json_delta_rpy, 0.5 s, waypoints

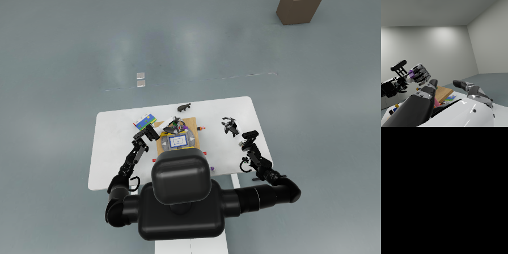R 448 -249 204, 43 82 37, 90 -36 -24, 25, tips -3 143 198, -3 171 212, -20 118 166, -41 123 160, -62 131 156. L 407 -31 237, -32 -95 5, 90 -28 32, 18, tips 13 122 200, 15 161 215, 27 115 170, 49 119 164, 70 124 158. Camera -108 -35 1151, 49 -3 -87, -8 -100 -1

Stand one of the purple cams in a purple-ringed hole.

{"right": {"position": {"x": 1.4, "y": -8.1, "z": -2.0}, "rotation": {"roll": -4.0, "pitch": -1.6, "yaw": -0.1}, "grip": 0.33, "thumb": {"thumb_x": 0.0, "thumb_y": 0.9, "thumb_z": -0.6}, "index": {"index_x": -0.2, "index_y": -1.3, "index_z": 0.0}, "middle": {"middle_x": 0.0, "middle_y": 0.0, "middle_z": -0.1}}, "left": {"position": {"x": 5.3, "y": -8.5, "z": -2.0}, "rotation": {"roll": -1.6, "pitch": -0.2, "yaw": -0.1}, "grip": 0.00, "ring": {"ring_x": 0.0, "ring_y": 0.0, "ring_z": -0.1}}}
